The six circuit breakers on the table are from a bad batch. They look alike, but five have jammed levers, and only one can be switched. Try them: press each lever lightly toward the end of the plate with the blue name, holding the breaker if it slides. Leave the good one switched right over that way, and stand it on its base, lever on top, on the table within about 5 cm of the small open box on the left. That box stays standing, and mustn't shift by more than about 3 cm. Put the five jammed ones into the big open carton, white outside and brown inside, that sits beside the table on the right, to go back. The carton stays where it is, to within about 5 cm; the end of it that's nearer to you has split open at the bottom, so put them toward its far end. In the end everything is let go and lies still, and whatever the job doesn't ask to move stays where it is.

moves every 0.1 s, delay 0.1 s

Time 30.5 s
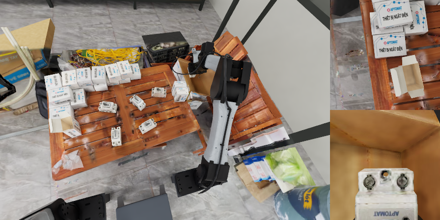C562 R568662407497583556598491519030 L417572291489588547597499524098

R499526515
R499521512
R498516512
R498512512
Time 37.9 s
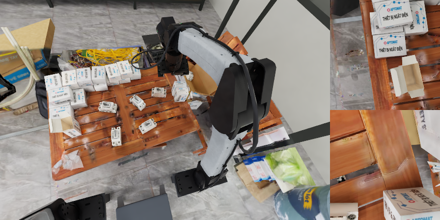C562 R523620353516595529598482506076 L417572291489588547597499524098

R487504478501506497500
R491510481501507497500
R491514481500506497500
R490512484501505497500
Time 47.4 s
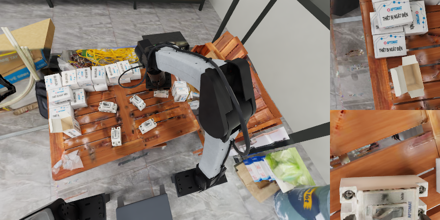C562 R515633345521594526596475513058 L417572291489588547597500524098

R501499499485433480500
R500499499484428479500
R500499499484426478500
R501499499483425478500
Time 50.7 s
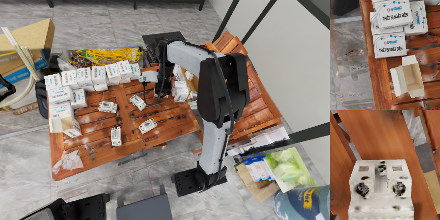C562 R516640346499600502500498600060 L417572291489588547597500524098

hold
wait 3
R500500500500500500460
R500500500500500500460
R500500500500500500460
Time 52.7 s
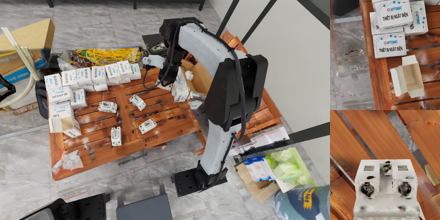C562 R518619347487599503529501596030 L417572291489588547597500524098

R520457522505527514490
R524467525505526514490
R516477517504519510490
R516484519503518510490
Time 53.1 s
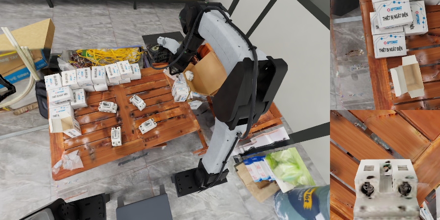C562 R528611355478597510553503585030 L417572291489588547597500524098

R517489524504519511490
R513491521504516510490
R518498522502517510490
R519500524501518511490
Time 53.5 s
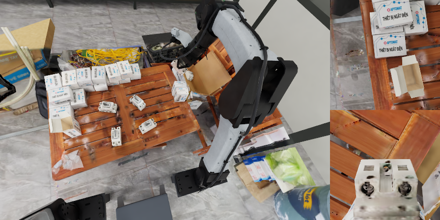C562 R534609361472594519565504576030 L417572291489588547597500524098

R515500521501516509490
R518499522501517510490
R518497526502519511490
R514496522502516510490
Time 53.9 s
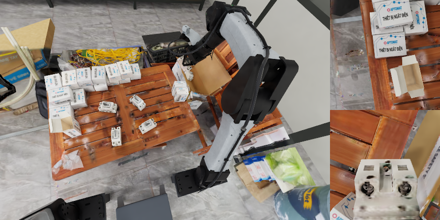C562 R542610369468591525577509563030 L417572291489588547597500524098

R518498523501517510490
R519498526501519511490
R515497523502516510490
R518498523501518511490
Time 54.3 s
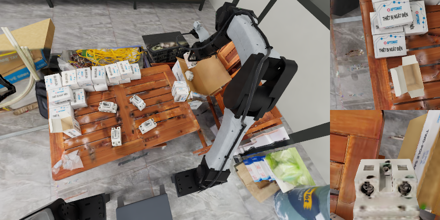C562 R550612377466588532586515549030 L417572291489588547597500524098

R520498526502519512490
R515497523502516510490
R517502522501517510490
R517504526502519511490
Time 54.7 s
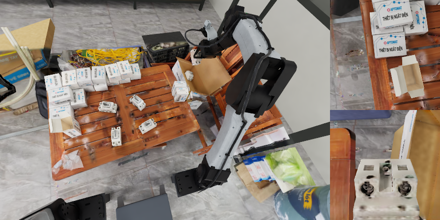C562 R557614384465585539591522535030 L417572291489588547597500524098

R513503522502516510490
R514510520500515510490
R514514523501514509490
R511514523501512508490
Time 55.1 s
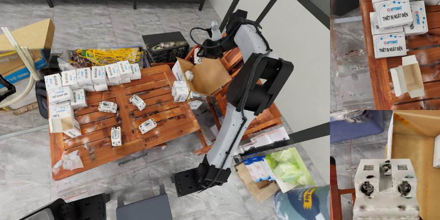C562 R563618392465581547594528522030 L417572291489588547597500524098

R508522519499508506490
R506525520500505505490
R504529521502503503490
R503521515501502503490
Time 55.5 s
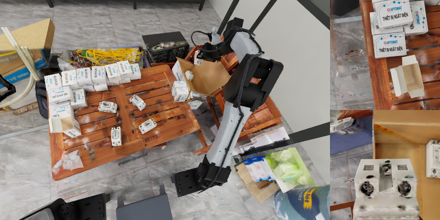C562 R566629398465580548594531516030 L417572291489588547597500524098

R500522512
R498524513
R497530515502501502490
R496526509
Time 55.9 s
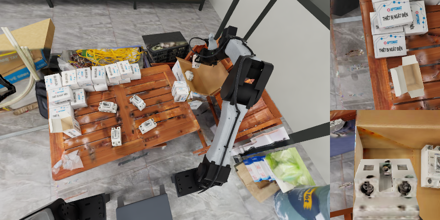C562 R567639402465580549594532516030 L417572291489588547597500524098

R494529508
R492529511
R490534513
R491527509
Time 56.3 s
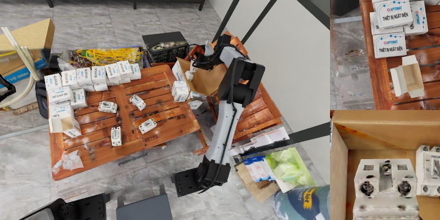C562 R567651404465580549593532515030 L417572291489588547597500524098

R489526510
R487521514
R485520515503501501490
R483520511
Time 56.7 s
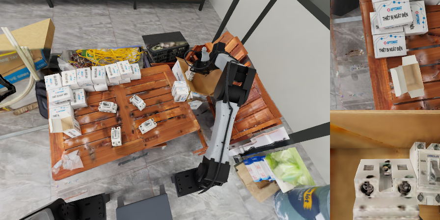C562 R567662406464580549593533514030 L417572291489588547597500524098

R485514508
R487510508
R489506510
R489504510
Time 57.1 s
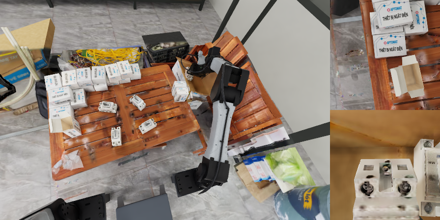C562 R565668407464580548593534514030 L417572291489588547597500524098

R489504509
R489505508
R489505508
R490504508
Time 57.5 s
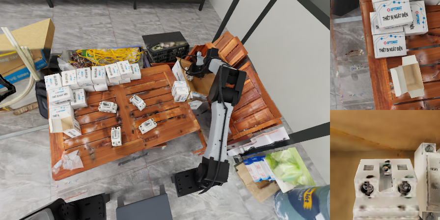C562 R564671408464580548593534514030 L417572291489588547597500524098

R490502508
R491499507
R491497506
R491497506
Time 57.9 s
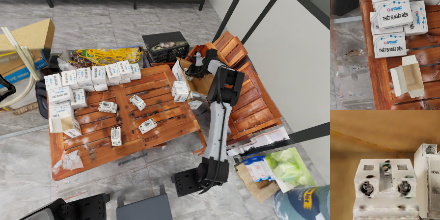C562 R564672409464580548593534514030 L417572291489588547597500524098

R491497505
R491497505
R491498505
R491498505
R491498505
R491497505
R491497505
R491497505
R491497505
R491497505
R492498504
R496498503
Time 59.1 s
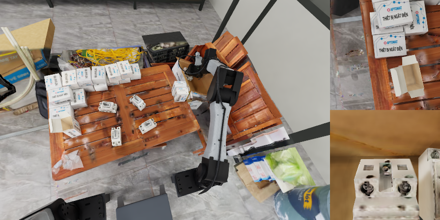C562 R562672410464579549593534514030 L417572291489588547597500524098

R499499501
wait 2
R499500501500500500516
R499499501500500499516
R499499501500500500514
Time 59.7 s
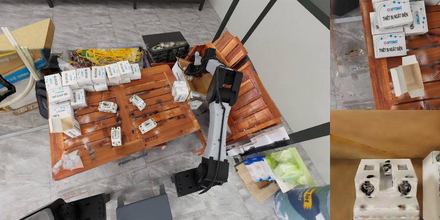C562 R562671410464579550593534514044 L417572291489588547597500524098

hold
R499502499
R499502499
R501495497
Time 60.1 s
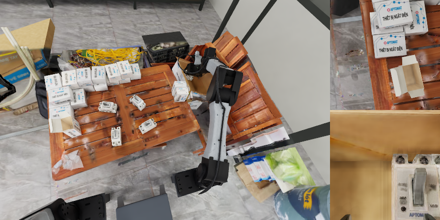C562 R562671411464579550593533515045 L417572291489588547597500524098

R503488495
R506473491
R509458487
R510435484500502498500
R512416485503503497500
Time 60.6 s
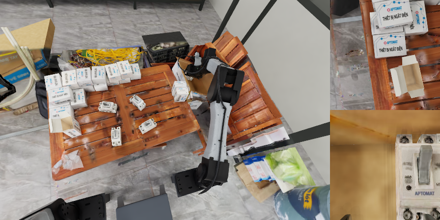C562 R561668405463582545593535512045 L417572291489588547597500524098

R513429492504503497500
R511432488501507495500
R508439477496511493500
R503435468493514492500
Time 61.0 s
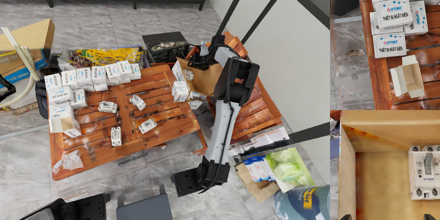C562 R563647402468583546594532508045 L417572291489588547597500524098

R499424470495515490500
R487424467496515490500
R480433461496516490500
R477454459495515491540
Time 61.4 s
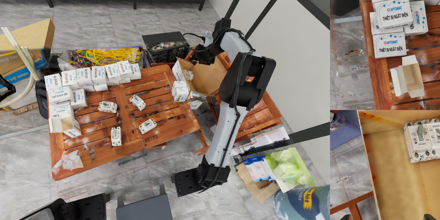C562 R558626392481588543597523494045 L417572291489588547597500524098

R479470460495515492540
R481481461495514493521
R490488469496512494500
R488489470497511494500
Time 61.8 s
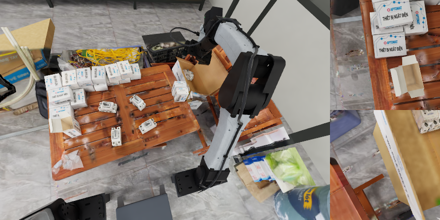C562 R548619382490591540597517484087 L417572291489588547597500524098

R485489468497511494500
R478490463496512494500
R484489471498510495500
R486489470498511495500
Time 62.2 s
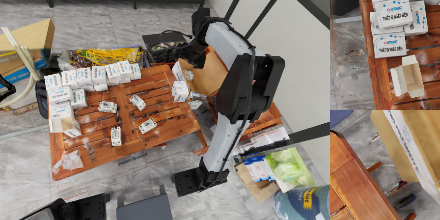C562 R540619374497593535596512477087 L417572291489588547597500524098

R486491467497512494500
R481492463496512493500
R485491472499510494500
R486491472499511494500
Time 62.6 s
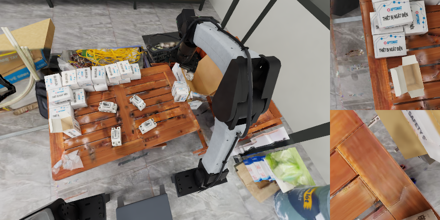C562 R531619365503595530595506469087 L417572291489588547597500524098

R486492468498512494500
R482491464498512493500
R486490472500510495500
R487490473501511495500
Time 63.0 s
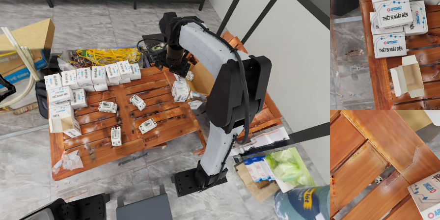C562 R522619356510596524593500463087 L417572291489588547597500524098

R487490471500512494500
R482490467499512493500
R485489477501510495500
R484489481503511496500
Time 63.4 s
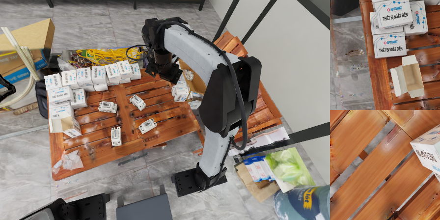C562 R515619346517597518590493456087 L417572291489588547597500524098

R483492479501512494500
R478495473499512493500
R482498482500510495500
R483501482500510495500
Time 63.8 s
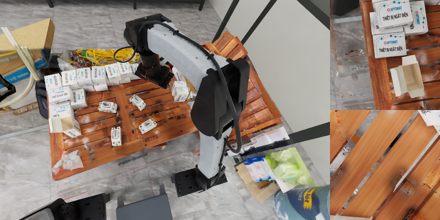C562 R506617338522596515586488450087 L417572291489588547597500524098

R482500479499511494500
R476501474499511493500
R481501481500509495500
R485512488501508496500
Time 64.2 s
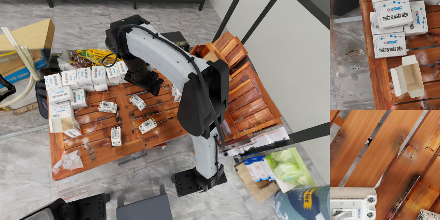C562 R498618330528596509581482444087 L417572291489588547597500524098

R489519492501507497500
R491523493500506497500
R491522491499504496500
R496518492499503496500
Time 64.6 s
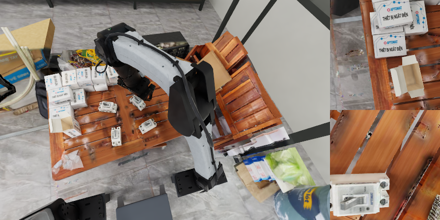C562 R493623328529595508578481440087 L417572291489588547597500524098

R500517496499503497500
R503515498500502497500
R505515497499501497500
R507516496498501496500
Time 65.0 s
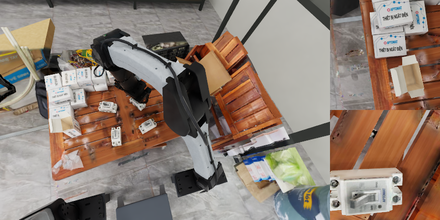C562 R491626328529595509577483438087 L417572291489588547597500524098

R507516496498500495500
R507516496498500495500
R507516496498500496500
R507514496498500496500
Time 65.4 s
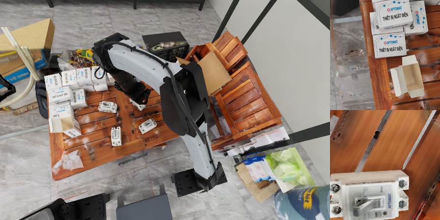C562 R491629329529595508577482438087 L417572291489588547597500524098

R508511495498500496500
R508509495498500496500
R508507495498500496500
R508506495498500496500
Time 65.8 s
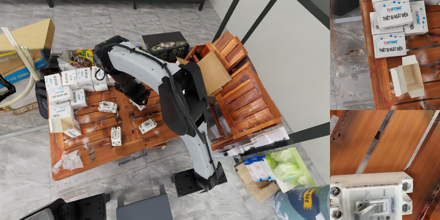C562 R491631329529595508577482438087 L417572291489588547597500524098

R508506495498500496500
R508507496498500496500
R508507496498500496500
R508507496498500496500
R508506496498500496500
R508506496498500496500
R507505497499500497500
R506505497499500497500
R506504497499500497500
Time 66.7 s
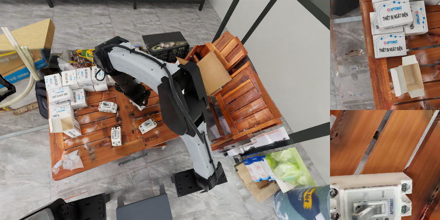C562 R491631328530595507576481438087 L417572291489588547597500524098

R506503497499500497500
R506503498499500497500
R505503498
R505503498
R505503498
R505503498
R505503498
R505503498
R505503498
R505503498
R505503498
R505503498
R504502499
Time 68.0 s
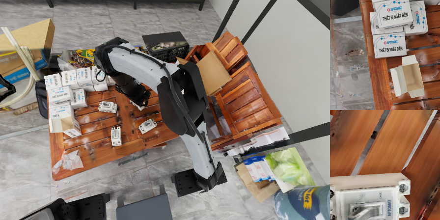C562 R491632328530595507576480438087 L417572291489588547597500524098

R503501500
R502500500
R502500500
R504501499
R506501498
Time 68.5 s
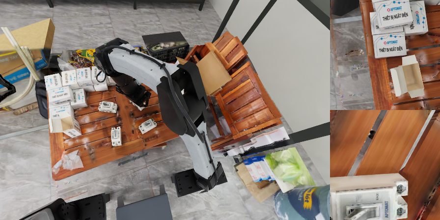C562 R492633328531595506576479439087 L417572291489588547597500524098

R506500498
R505497500
R503494502
R502491503503500501500
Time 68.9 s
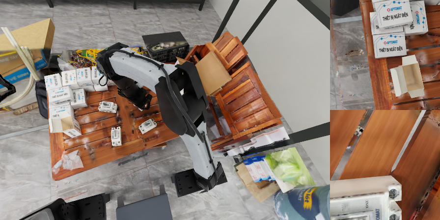C562 R494636326534594504575475439087 L417572291489588547597500524098

R499488504503500502500
R497488505504500502500
R496488506504500502500
R496488506504500503500
R496488506504500503500
R496488506504500503500
R496488506504500503500
R496488506504500503500
R496488506504500503500
R496488506504500503500
R496488506504500503500
R496489505503500502500
R497491504503500502500
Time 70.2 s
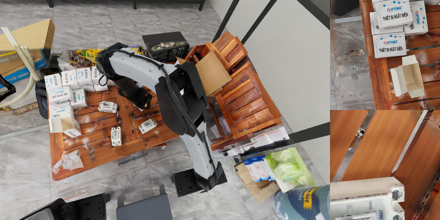C562 R493635327533594505576477439087 L417572291489588547597500524098

R499493502
R501495500
R500495500
R501495499
R500495499
R500495499
R500496500
R500496500
R500496500
R500496499
R500496499
R501496499
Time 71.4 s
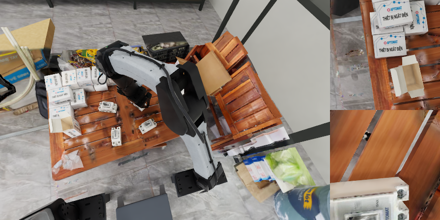C562 R493633328532594507576478438087 L417572291489588547597500524098

R501497499
R501497499
R501498499
R501496498
R503495497500499500500
R503495497
R504496497500498500500
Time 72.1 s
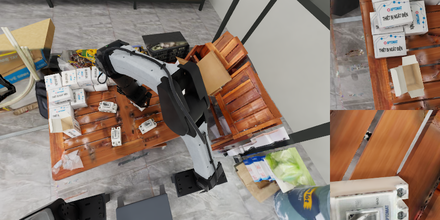C562 R493632328531595508576480438087 L417572291489588547597500524098

R504498496
R505501495498498499500
R504503496498498498500
R504504497498498498500
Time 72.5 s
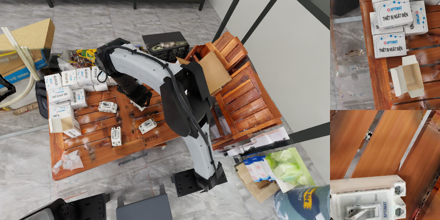C562 R493631328531595509576481439087 L417572291489588547597500524098

R503504497498498498500
R503504497498498498500
R503504497498498498500
R503504497498498499500
R503504497498498499500
R503504497498498498500
R503504497498498498500
R503503497498498499500
R503504497498498499500
R503504496498498498500
R503503496498499498500
R503504496498499498500
R502504497
R502504498
R502504497
R502504497
R502504497
R502504497
R502504497
R502504497
R502504497
R502504497
R502504498
R502504498
R502503498
R501503498
R503505496
R504506495
R504505495
R501500497
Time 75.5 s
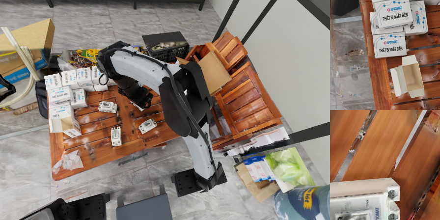C562 R495634326533594507576477439087 L417572291489588547597500524098

R500497499
R499496500
R498495501
R498495501
R497495502
R497495502
R497495502
R497495502
R497495502
R497496502
R498497501
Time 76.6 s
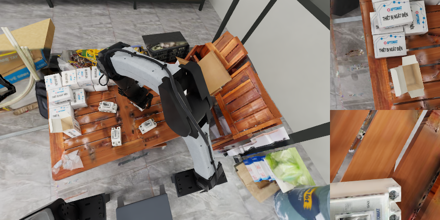C562 R494633327533594507577478439087 L417572291489588547597500524098

R499497500
R499498500
R499498500
R499498500
R499498500
R499498500
R499498500
R500498500
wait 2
R501499500500500501488
R501499500500500501488
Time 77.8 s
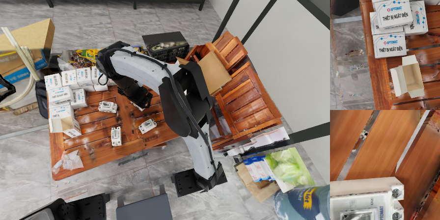C562 R494633327532594508577479440082 L417572291489588547597500524098

R501499500499500500483
R501501499499500500488
R501502500499500500488
R501503500499501500493
